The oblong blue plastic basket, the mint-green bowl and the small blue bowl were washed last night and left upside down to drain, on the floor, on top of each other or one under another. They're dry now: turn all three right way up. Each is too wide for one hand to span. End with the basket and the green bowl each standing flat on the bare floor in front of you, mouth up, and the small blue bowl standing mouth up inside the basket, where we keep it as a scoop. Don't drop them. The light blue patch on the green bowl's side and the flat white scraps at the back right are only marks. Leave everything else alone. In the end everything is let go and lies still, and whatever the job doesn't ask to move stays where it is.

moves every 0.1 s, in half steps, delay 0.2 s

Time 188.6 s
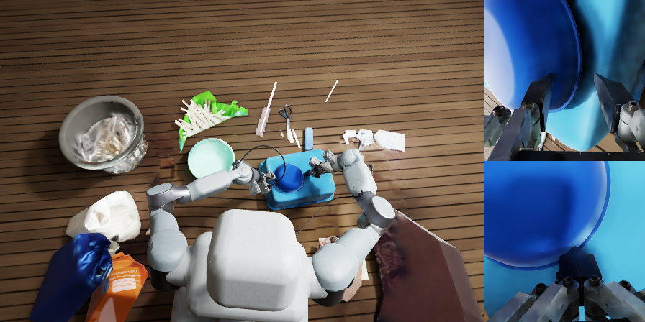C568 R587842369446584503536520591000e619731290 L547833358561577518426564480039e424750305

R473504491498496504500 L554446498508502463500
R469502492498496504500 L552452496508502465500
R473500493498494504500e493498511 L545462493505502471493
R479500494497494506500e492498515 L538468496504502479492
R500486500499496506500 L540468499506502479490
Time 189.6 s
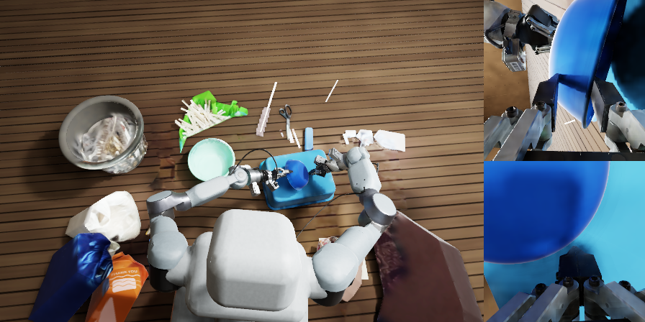C568 R593836369445583501534521592000e620728292 L566812362590537524465593491026e425755299

R529438505 L500500502500500498476
R531432504 L498504498500500500481
R517454504 L494510499500500502482
R508450503 L494510499500500502483
R506438499e523460491 L494510499500500502483
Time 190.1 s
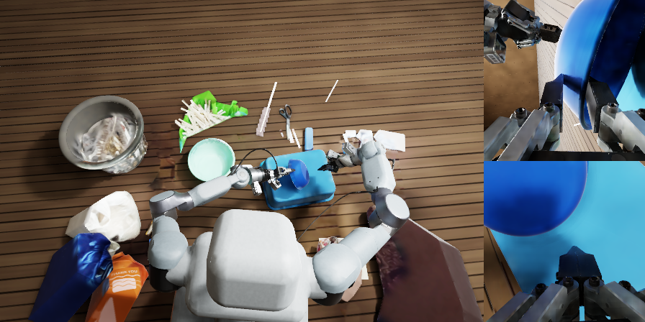C568 R603823370445584502534521592000e626721290 L569809363592531525470595492018e427756300

R512428503e525454491 L494510499
R510450499 L494510499
R498478498 L496498498
R494496499 L496486498
R496500496 L498472498
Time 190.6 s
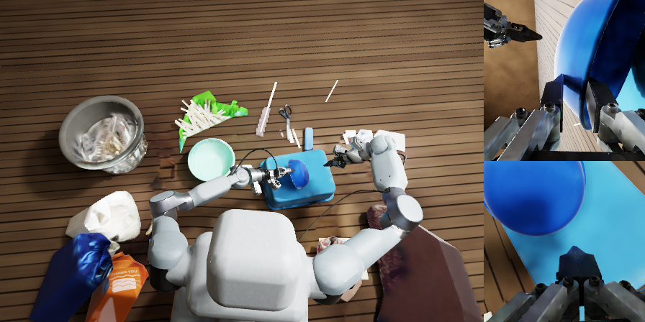C568 R606809371445584502534521592000e631713287 L569809363592531525470595493018e426756300

L502462500
Re499488508 L506458501
Re499486508 L506462503502500498486
L504468504500500498491
L502472504500500498495
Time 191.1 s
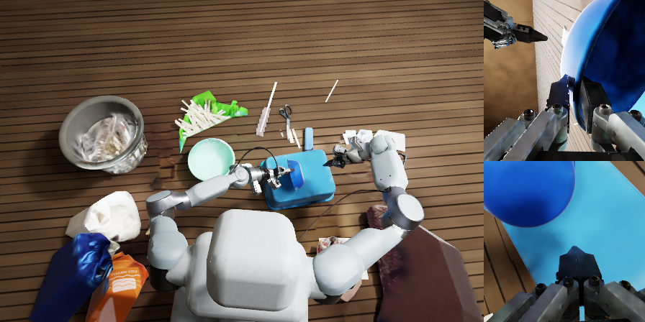C568 R605809370445583501534521592000e631712288 L568805362591533525468594492008e424755300

L506468503e500502496
L511462505e502502496
L512460503
Re499486510 L512464501
Re499488508 L510470501
